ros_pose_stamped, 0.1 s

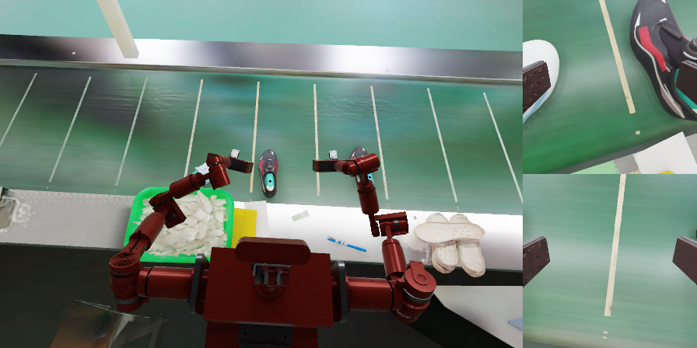R 551 -231 142, 54 9 -83, 11 -99 -4, 94. L 523 133 144, 46 -21 -86, -25 -96 9, 94. Camera -109 26 1298, 46 1 -89, 5 -100 1
right_pose: {position: {x: 0.5507, y: -0.2309, z: 0.1422}, orientation: {x: -0.956, y: -0.048, z: -0.286, w: 0.034}}
right_gripper: {position: 0.0940}
left_pose: {position: {x: 0.5226, y: 0.1326, z: 0.1438}, orientation: {x: 0.959, y: -0.111, z: 0.250, w: 0.078}}
left_gripper: {position: 0.0940}

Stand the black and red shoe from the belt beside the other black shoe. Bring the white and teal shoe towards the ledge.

right_pose: {position: {x: 0.5457, y: -0.1698, z: 0.1421}, orientation: {x: -0.957, y: -0.048, z: -0.282, w: 0.041}}
left_pose: {position: {x: 0.5209, y: 0.1810, z: 0.1408}, orientation: {x: 0.950, y: -0.167, z: 0.249, w: 0.088}}
